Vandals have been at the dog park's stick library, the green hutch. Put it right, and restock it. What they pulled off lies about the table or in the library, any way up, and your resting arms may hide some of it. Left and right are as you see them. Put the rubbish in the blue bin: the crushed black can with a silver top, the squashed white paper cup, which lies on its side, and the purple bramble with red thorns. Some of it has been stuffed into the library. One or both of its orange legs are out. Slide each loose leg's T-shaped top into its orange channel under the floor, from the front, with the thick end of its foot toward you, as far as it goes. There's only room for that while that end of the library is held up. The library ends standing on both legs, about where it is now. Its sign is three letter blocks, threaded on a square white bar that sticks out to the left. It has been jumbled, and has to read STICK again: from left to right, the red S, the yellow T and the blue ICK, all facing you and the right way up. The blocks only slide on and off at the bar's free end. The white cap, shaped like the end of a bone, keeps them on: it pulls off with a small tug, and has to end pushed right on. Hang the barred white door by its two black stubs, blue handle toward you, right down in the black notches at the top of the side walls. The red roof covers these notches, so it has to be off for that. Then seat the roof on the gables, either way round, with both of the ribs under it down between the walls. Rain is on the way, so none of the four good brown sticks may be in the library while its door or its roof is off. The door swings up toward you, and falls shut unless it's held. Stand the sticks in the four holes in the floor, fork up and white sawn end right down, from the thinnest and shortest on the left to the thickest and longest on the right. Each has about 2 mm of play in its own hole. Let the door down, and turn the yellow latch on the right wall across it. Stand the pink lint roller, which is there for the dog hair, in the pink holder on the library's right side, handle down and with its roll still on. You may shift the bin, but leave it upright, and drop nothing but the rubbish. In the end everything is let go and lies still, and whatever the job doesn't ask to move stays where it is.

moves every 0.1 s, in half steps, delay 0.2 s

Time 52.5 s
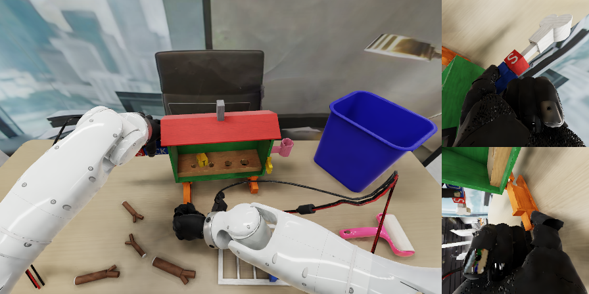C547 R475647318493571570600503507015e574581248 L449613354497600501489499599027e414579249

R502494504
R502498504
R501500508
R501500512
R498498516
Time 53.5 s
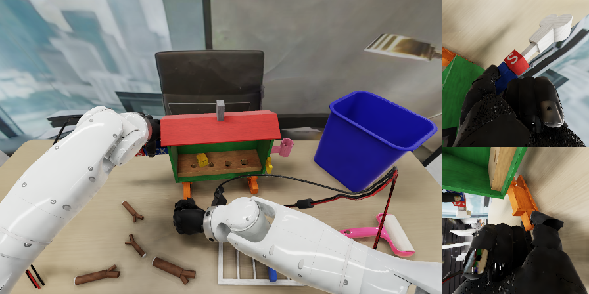C547 R475647322493571570600503507015e572580250 L449613354497600501489499599026e414579249

R499496514
R498498516
R498498516
R498498516
R498498516
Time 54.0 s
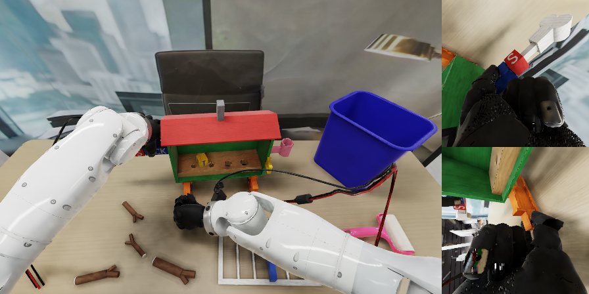C547 R475647325493571570600503507015e570579251 L449613354497600501489499599026e414579249

R500498516
R500498516
R498496516
R499496514
R499498514
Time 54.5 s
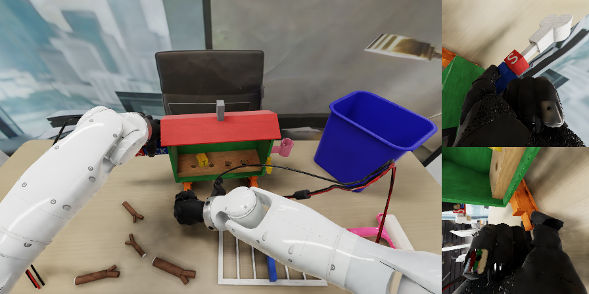C547 R474647328493571570600503507015e567579253 L449613354497600501489499599026e414579249

R498498516
R498498516
R498496516
R498498516
R498498516
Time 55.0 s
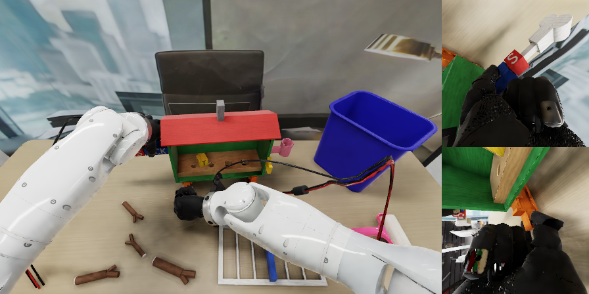C547 R474647331493571570600503507015e565578254 L449613354497600501489499599026e414579249

R500498516
R500498516
R499498514
R499498512
R499496512
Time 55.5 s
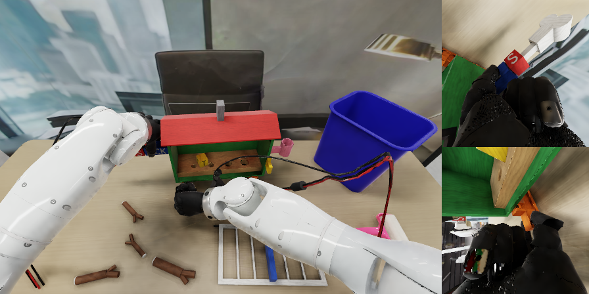C547 R474647335493571570600503507014e563577256 L449613354497600501489499599026e414579249

R501496512
R499498512
R499498508
R501496506
R502496504
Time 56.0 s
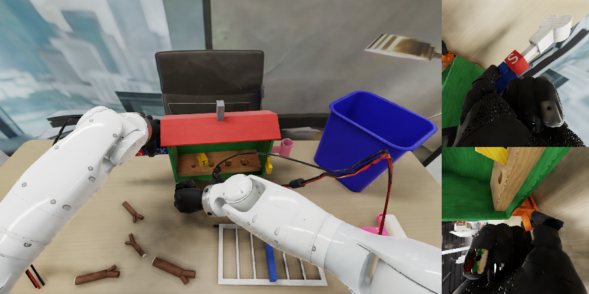C547 R473647336493571570600503507014e561577256 L449613354497600501489499599026e414579249

R502496504
R502496504
R502496504
R502496504
R502496504
R500500500
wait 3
R500504498 L498504500
R500508496 L498508500
R500508496 L496510498
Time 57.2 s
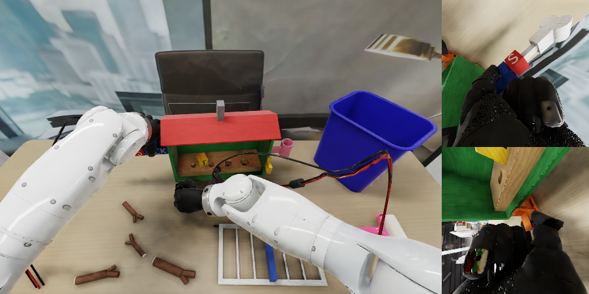C547 R473647336493571570600503506014e561577256 L449613354497600501489499599026e414579249

R500506498 L494512497
R498504498 L496508498500500500514
L496506498500500500510
L496504498500500500507
L498504500
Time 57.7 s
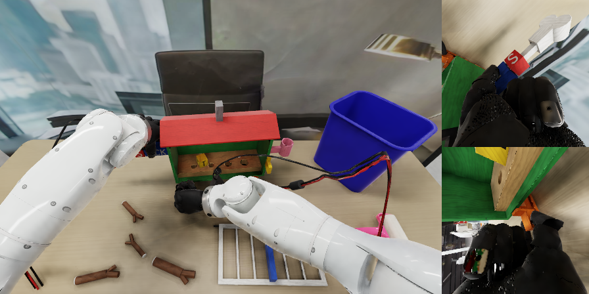C547 R473648336494571570600503506014e561577256 L448614354497600501489498599029e414579248

L498504500
L498506498
R498500500500498500514 L500504498498500502515
R500500500500498500509 L500502500498500502515
R500500500500500500505 L500500500500500500507
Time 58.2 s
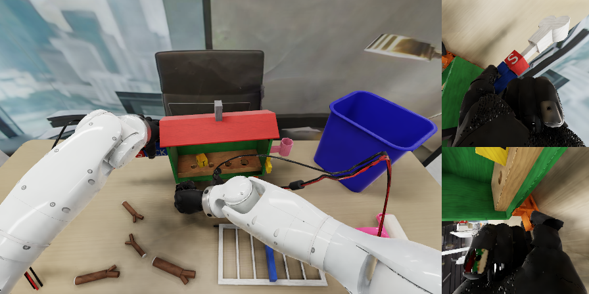C547 R473648336493571570600503506015e560577256 L448615354497600501489499599037e414579248

R500504496
R500504496
R502504496
R502504498498500500515 L484484498
R502502498498500500515 L468468497
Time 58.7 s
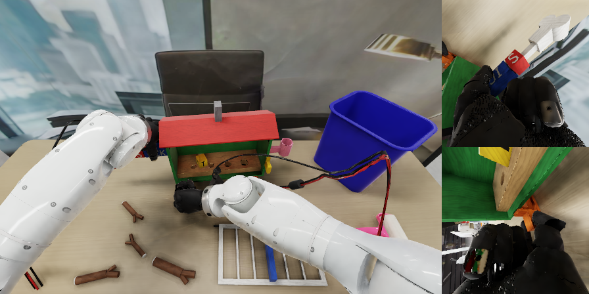C547 R473647336493571570600503506018e561577256 L448615354497600501489499599043e413579248

R502502500500500500507 L476474500
R501480488 L478472500
R502462476 L472466495
R500464478 L474472499
R499476486 L492488501
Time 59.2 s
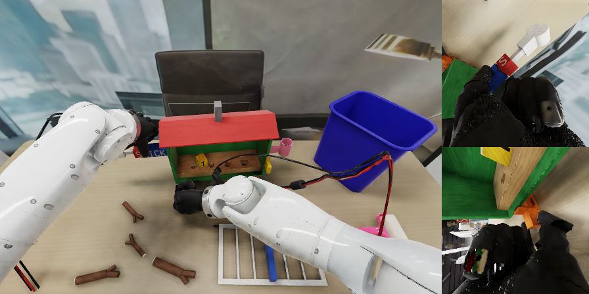C547 R474644334494571570600503506030e563577256 L441608353497600500489499599043e410578247

R501484490
R501486492
R501488492
R501488492
R503488492
